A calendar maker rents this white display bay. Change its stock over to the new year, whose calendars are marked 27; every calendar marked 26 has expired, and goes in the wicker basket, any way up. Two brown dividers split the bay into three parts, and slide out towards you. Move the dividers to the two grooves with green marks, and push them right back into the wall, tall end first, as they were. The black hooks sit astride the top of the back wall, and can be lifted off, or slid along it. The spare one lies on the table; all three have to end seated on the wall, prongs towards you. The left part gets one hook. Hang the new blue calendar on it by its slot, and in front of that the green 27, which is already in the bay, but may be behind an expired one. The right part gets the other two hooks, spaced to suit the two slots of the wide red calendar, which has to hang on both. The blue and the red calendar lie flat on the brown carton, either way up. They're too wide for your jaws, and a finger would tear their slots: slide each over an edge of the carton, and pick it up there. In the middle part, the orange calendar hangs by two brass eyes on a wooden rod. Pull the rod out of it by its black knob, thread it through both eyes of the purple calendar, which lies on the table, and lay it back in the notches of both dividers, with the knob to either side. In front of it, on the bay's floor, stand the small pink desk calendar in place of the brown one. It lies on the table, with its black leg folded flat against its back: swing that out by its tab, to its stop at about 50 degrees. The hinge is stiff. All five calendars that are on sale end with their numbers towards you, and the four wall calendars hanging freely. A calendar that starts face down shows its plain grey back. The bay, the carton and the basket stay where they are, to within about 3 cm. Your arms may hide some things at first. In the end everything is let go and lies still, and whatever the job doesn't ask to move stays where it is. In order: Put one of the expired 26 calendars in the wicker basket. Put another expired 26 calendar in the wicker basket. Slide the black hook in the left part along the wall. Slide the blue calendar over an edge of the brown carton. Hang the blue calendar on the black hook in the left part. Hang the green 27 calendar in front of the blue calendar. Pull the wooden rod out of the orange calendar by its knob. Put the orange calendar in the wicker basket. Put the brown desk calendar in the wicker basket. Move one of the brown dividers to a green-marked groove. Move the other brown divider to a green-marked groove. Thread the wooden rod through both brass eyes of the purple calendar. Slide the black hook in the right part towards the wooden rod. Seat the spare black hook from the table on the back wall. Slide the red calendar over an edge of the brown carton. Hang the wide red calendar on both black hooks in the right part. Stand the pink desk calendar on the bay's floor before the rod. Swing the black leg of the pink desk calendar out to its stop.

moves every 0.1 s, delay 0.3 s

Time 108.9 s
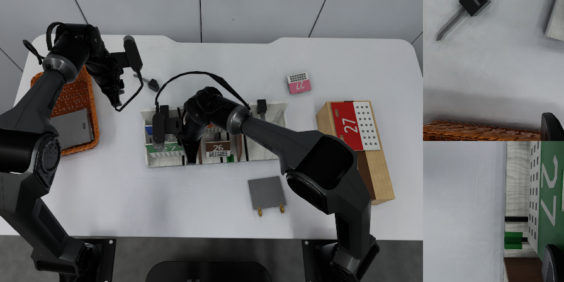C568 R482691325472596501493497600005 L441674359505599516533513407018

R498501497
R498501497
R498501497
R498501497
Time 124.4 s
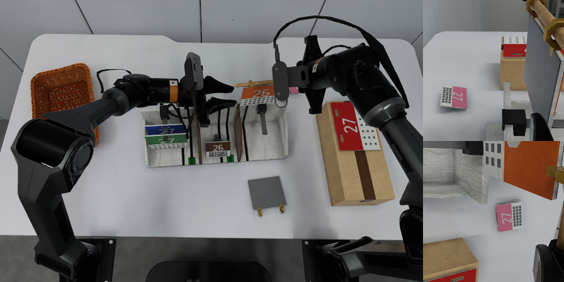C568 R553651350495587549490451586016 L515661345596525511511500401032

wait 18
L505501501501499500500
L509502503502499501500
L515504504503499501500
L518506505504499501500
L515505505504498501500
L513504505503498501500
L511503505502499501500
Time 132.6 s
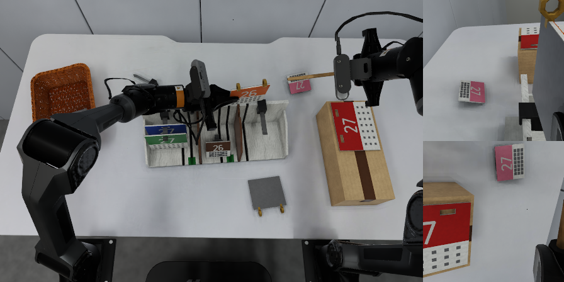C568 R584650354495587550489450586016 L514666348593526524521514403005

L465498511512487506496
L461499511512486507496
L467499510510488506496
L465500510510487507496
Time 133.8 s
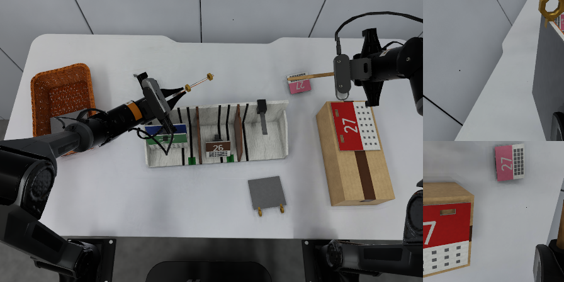C568 R584650354495587550489450586016 L480668353569531565545552427005

L464504504505489512496
L460505503505488513496
L465504502504489511496
L462505501503489512496
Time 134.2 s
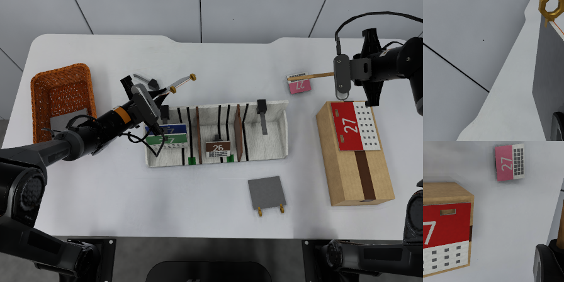C568 R584650354495587550489450586016 L470670354557535574546561436005

L459505501503488513496
L464505501502490512496
L462505500502489513496
L459506499501489514496
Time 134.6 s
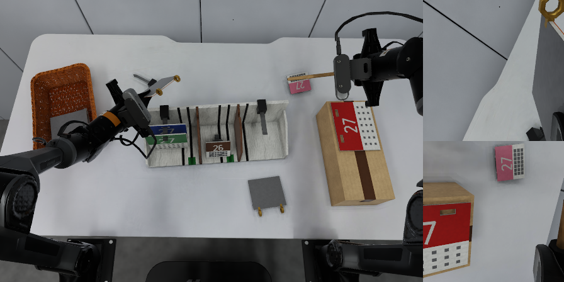C568 R584650354495587550489450586016 L458672354543539582544570444005

L464505498500490513496
L462506497499490514496
L459507496499489514496
L463506497499491513496
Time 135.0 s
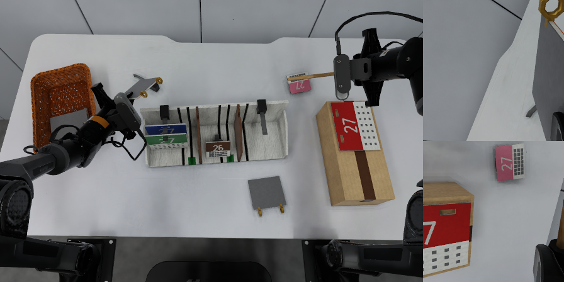C568 R584650354495587550489450586016 L446675354528543586538577449005

L462506496497491513496
L459506495496490514496
L463506494496491513496
L462507493495491513496
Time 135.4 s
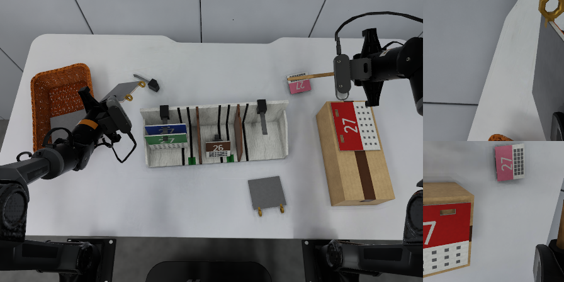C568 R584650354495587550489450586016 L435677353513547587531582451005

L459507492494491513496
L463506492494492512496
L462507491493492512496
L460507491492492513496
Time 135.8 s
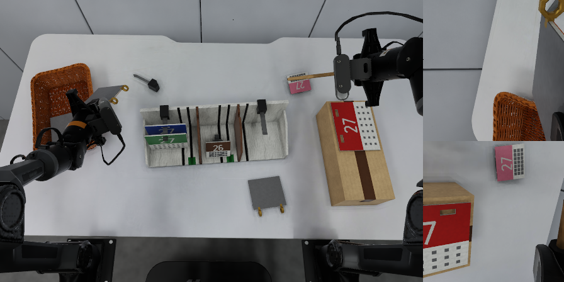C568 R584650354495587550489450586016 L422680351497552585523584450005

L462506492493493512496
L461506491492493511496
L459507491491493510496
L462508492491494509496
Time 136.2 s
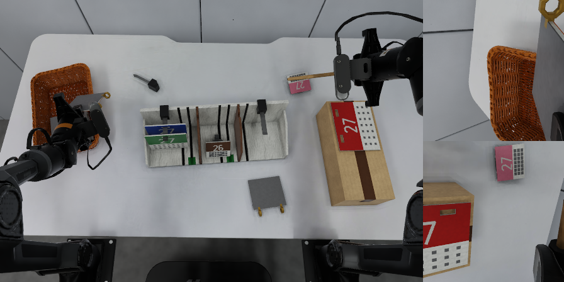C568 R584650354495587550489450586016 L410683348482557580515582444005

L467513493491495508496
L473515494492496506496
L478514496494497505496
L486514499497498503496
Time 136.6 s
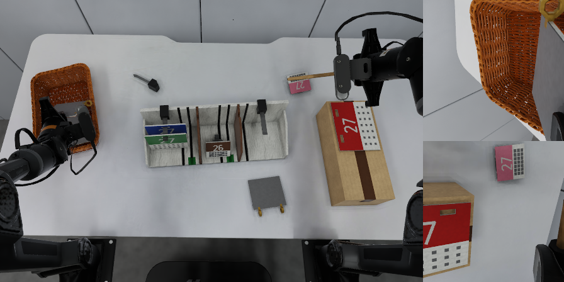C568 R584650354495587550489450586016 L398685344471562573510578438005

L491514501
L494512503
L496510503
L497509501500499501496
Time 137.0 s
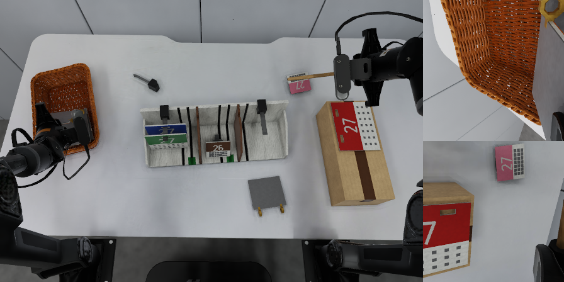C568 R584650354495587550489450586016 L393691342467565568508574433005

L498509501
L499509501
L499509500
L499508500
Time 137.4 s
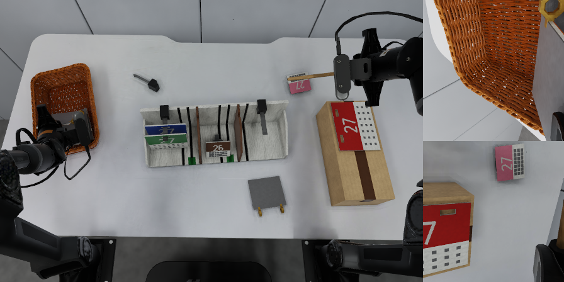C568 R584650354495587550489450586016 L392694343466565568508574433005

L499506500
L500503501
hold
hold
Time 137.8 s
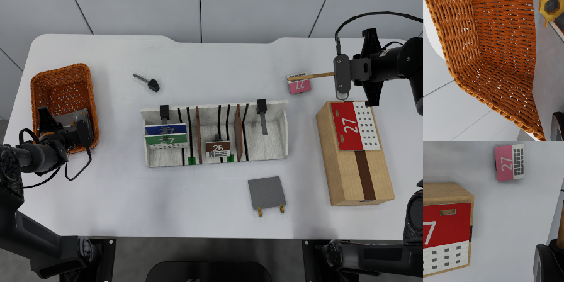C568 R584650354495587550489450586016 L391697343465565568508574433005

hold
L500501500501500499531
L500501500501500499531
L501501500500500500521
hold
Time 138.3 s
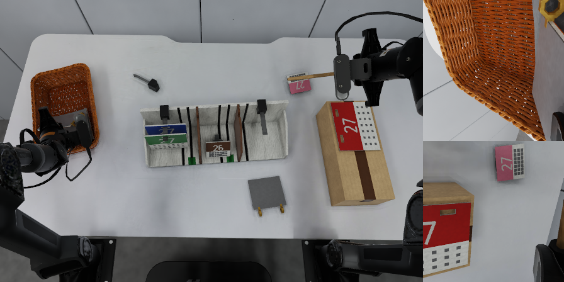C568 R584650354495587550489450586016 L391697343465565568509574434014

hold
hold
hold
hold
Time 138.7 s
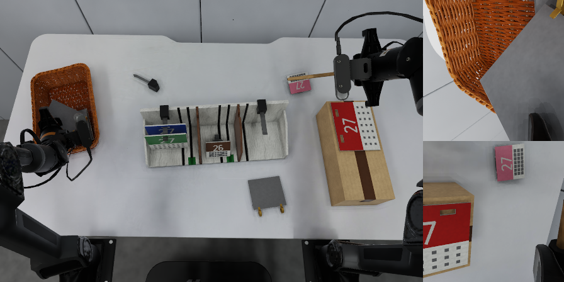C568 R584650354495587550489450586016 L391697343465564568508575434034

hold
hold
hold
L501501500497501499500
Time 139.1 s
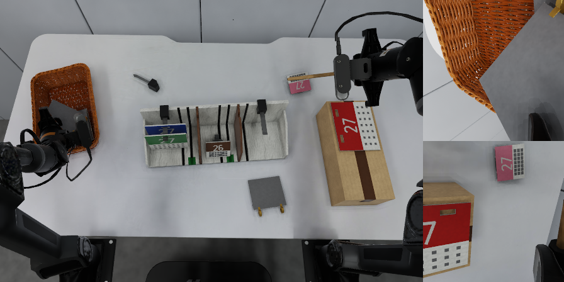C568 R584650354495587550489450586016 L391697343465564568508574434034

L501501500493502498500
L503499497487504496500
L504494497484506494500
L505487494484507493500
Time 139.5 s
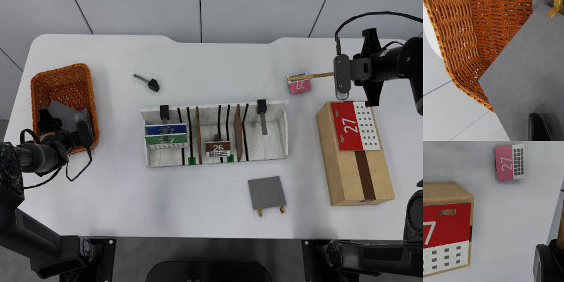C568 R584650354495587550489450586016 L392698342466567566509572431034

L505482490485507492500
L513474490491506493500
L520468491496505494500
L528469497500505494500
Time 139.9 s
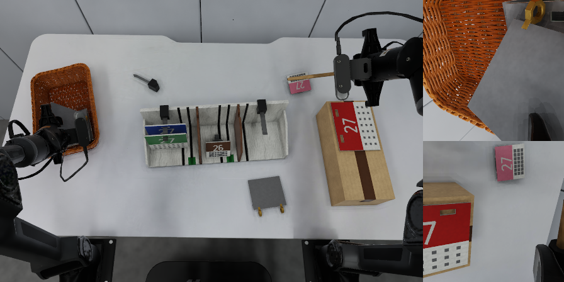C568 R584650354495587550489450586016 L394696340476580555507558419034

L534471501501505493500
L537474504502506493500
L540477503501505492500
L542479502500505491500
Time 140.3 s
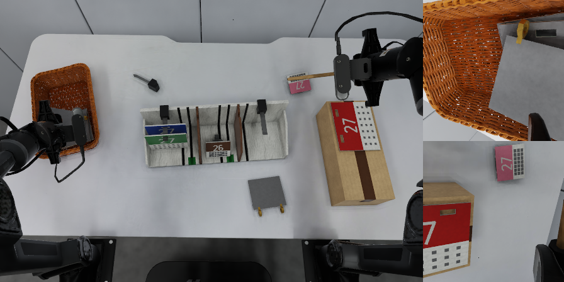C568 R584650354495587550489450586016 L401688338484583554506555417034

L543480500500504490500
L528485500500503493500
L529488498498502493500
L535488497497503492500
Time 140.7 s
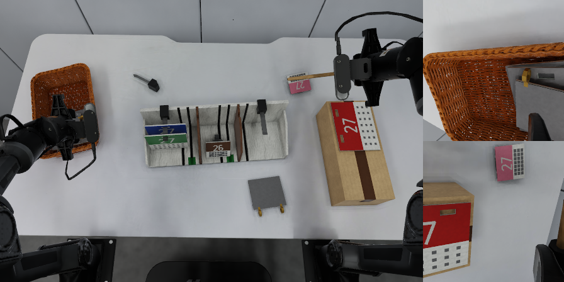C568 R584650354495587550489450586016 L415682338495584554505554416034

L543487495496503490500
L529489496497503494500
L529492495496502494506
L534494494494502493506
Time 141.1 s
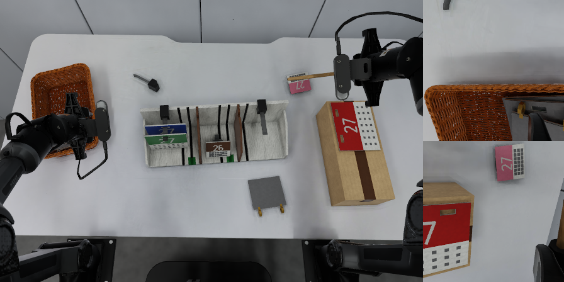C568 R584650354495587550489450586016 L426680337505586551506551414034

L541495493492502492500
L528495495494502494500
L528499494492501495500
L534501493490502495500
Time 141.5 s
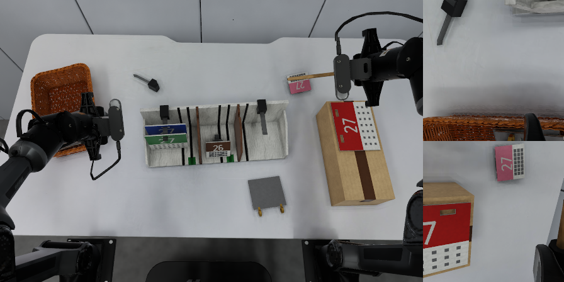C568 R584650354495587550489450586016 L437679335513588546508546411040

L542503492487501494500
L528501494491501496500
L528500495491501498500
L533500496490501498500
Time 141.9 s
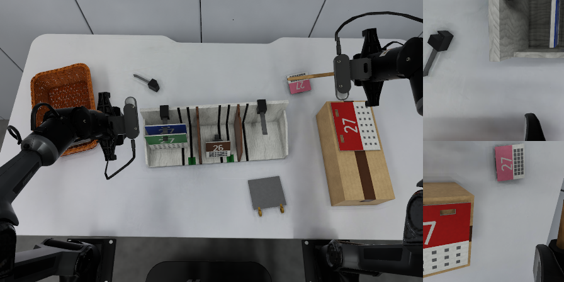C568 R584650354495587550489450586016 L449679333519591537508536407040

L541500495488501498500
L527500495491501499500
L527498496491501500500
L532496497491502501500
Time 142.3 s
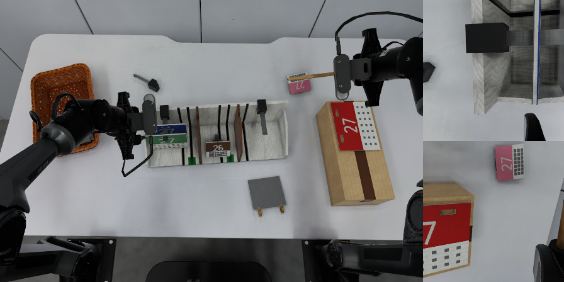C568 R584650354495587550489450586016 L460680332523593528508526404040

L540495498490502501500
L527496497493501501500
L526495497494501502505
L531495498494501502505
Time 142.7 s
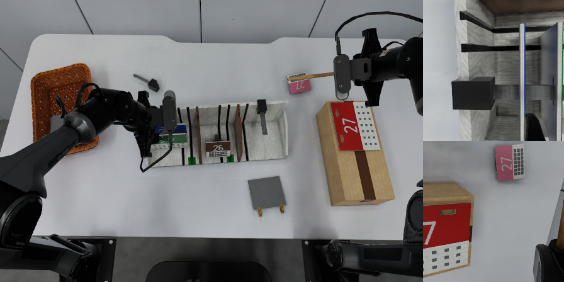C568 R584650354495587550489450586016 L472680331524595518506517402040

L539494498493502502500
L526495498495501502500
L526497498496500503500
L530499499496500504500
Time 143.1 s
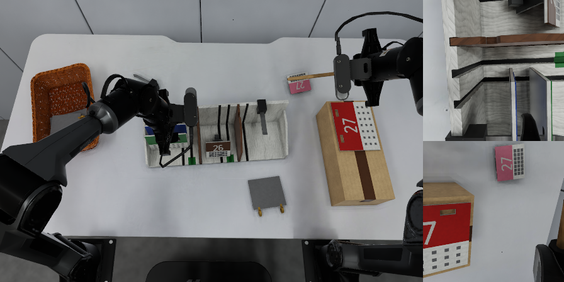C568 R584650354495587550489450586016 L483680330524596511505510401044

L538500498496501504500
L538506497497500503500
L537511497498499503500
L536514498498498503500
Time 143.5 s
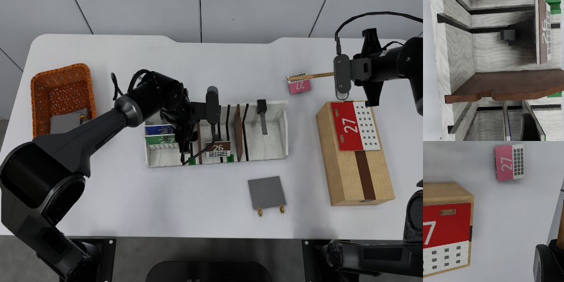C568 R584650354495587550489450586016 L494680330522597506503506400044

L523508499499499503500
L517510499
L513513500500499502500
L514515501
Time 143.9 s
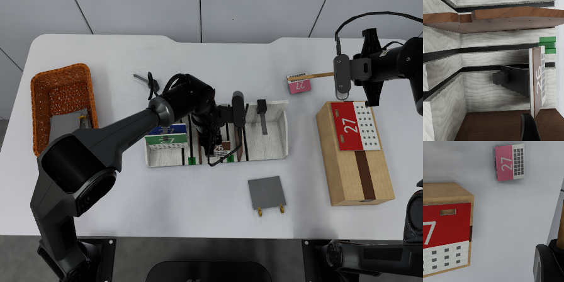C568 R584650354495587550489450586016 L507686328520598504504503400044

L513513502501498501500
L513508503
L511504504503498500500
L508503505
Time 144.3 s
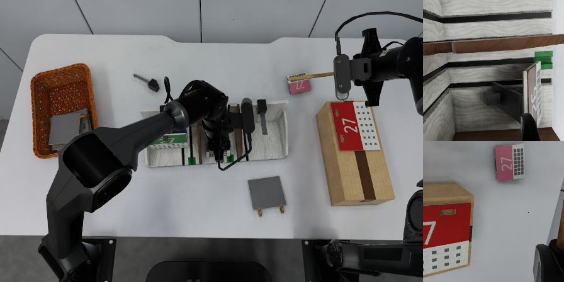C568 R584650354495587550489450586016 L510692327518598502504501400044

L505503506
L504503506
L504503506
L504504505
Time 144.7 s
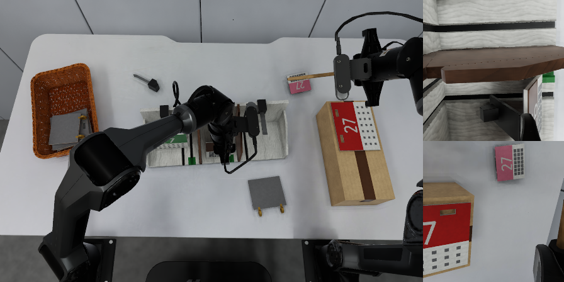C568 R584650354495587550489450586016 L513695326517598502506501400044

L503502504
L503499504
L502497504
L501497503
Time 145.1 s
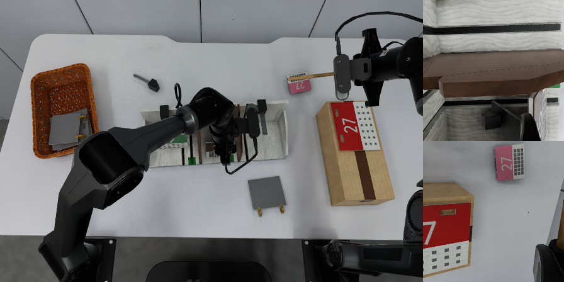C568 R584650354495587550489450586016 L514698327517598503506502400044

L501497504
L501496504
L501496503
L501497502
L501498501
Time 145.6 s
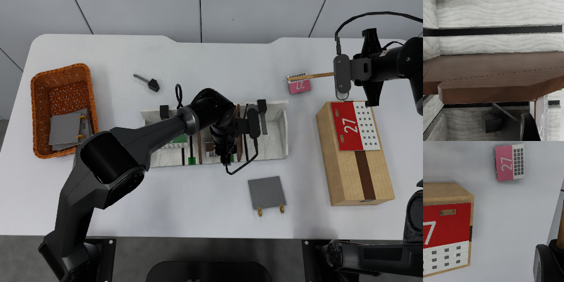C568 R584650354495587550489450586016 L514698327517598503506502400044

L501498501
L501498501
hold
hold
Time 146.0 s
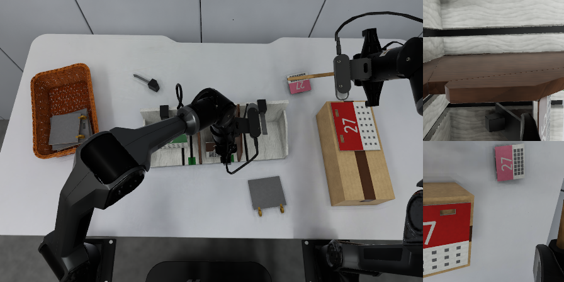C568 R584650354495587550489450586016 L514697328517598504506503400044

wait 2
L500502500
L500505500
L501511500
L502516500
L502515500
L501515499
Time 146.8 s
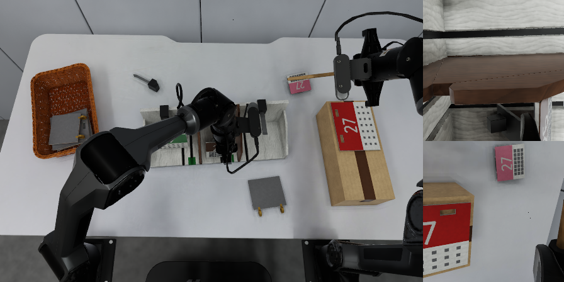C568 R584650354495587550489450586016 L514697328518598505506504400044

L501514499
L501514499
L500512499
L500511498
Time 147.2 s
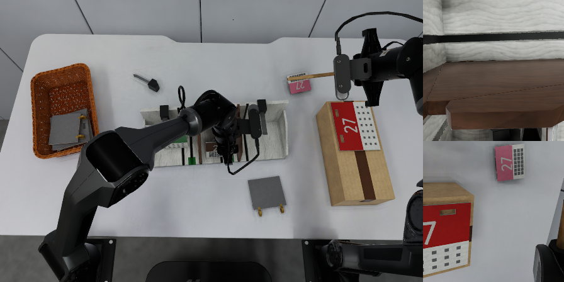C568 R584650354495587550489450586016 L515701328518598505506504400044

L500511498
L500509498
L499508497
L499505497499500501492
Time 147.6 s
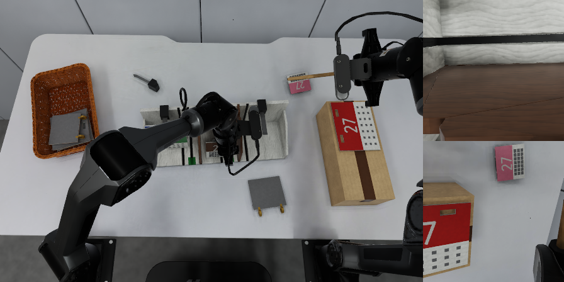C568 R584650354495587550489450586016 L516703329518598506507504400044

L499504498499500500492
L498503498499500500474
L498502498499500501477
L498502498499500501489
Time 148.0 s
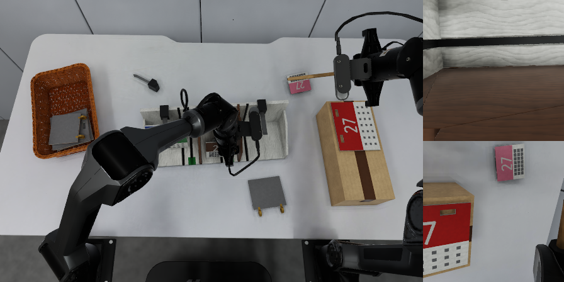C568 R584650354495587550489450586016 L516704329518598505506504400037

L498502498
L498502498499500501485
L498501498499500500486
L498502498499500501492
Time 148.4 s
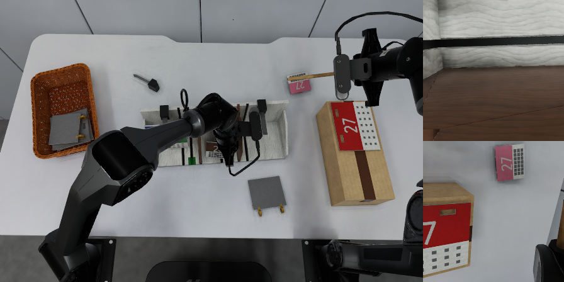C568 R584650354495587550489450586016 L516704329518598505506504400014

L497503499499500501493
L497502499499500501493
L498502499
L498502499
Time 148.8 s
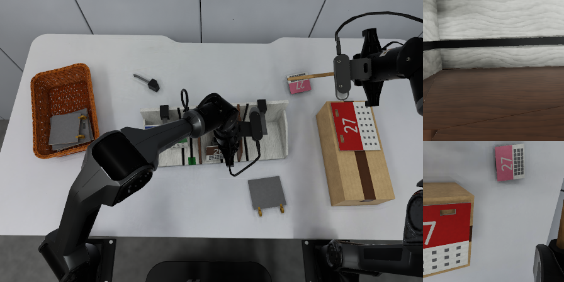C568 R584650354495587550489450586016 L516704328518598505506504400008

L498502500
L499502500
L499502500
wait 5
L499497497
L498492495
L498484483
L499476471499501501493
L501471461
L504466457
L502462460501499498500
L498460465501497498496
